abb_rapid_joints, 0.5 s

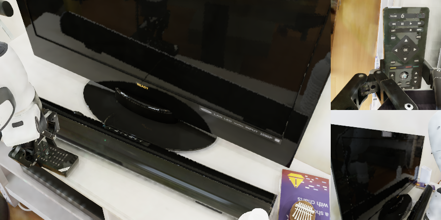R joints 26 45 3 -158 9 210 93, 284 144 18, 10 3 -99, 95 30 10, 54. Camera 91 -446 766, 49 47 -73, 70 -72 0
MoveAbsJ [25.6,44.8,3.1,-157.6,8.6,209.6,93.4], vmax, fine, tool0;
g_MoveTo 54.4;

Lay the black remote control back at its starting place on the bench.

MoveAbsJ [26.2,38.6,3.4,-161.4,9.4,207.3,93.5], vmax, fine, tool0;
g_MoveTo 14.1;
